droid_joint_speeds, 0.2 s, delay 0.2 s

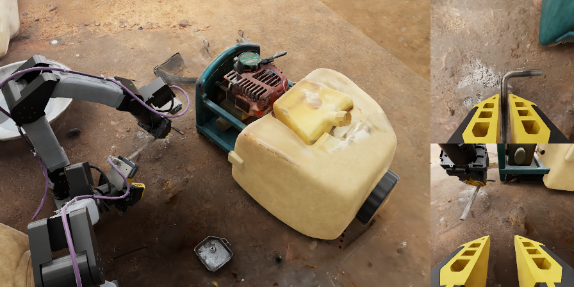R joints 78 86 33 4 44 38, 181 82 87, 78 31 -54, 38 -93 1, 34. L joints 0 92 52 -30 -7 -17, 337 233 56, 34 13 -93, 32 -95 -2, 10. Camera 97 -489 986, 31 51 -80, 86 -52 0

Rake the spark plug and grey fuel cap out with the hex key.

[0.00, 0.00, 0.00, 0.00, 0.00, 0.00, 0.63, -0.49, 0.11, 0.13, -0.14, -0.16, -0.51, 1.00]
